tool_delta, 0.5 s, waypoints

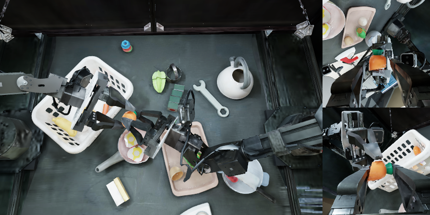R -78 502 136, -86 -3 51, 34 71 61, 37. L -87 494 134, 82 55 -15, 52 -61 60, 45. Camera 701, 0 95 31, 100 0 0

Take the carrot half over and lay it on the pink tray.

R515510443502479495463 L502502434500508504501
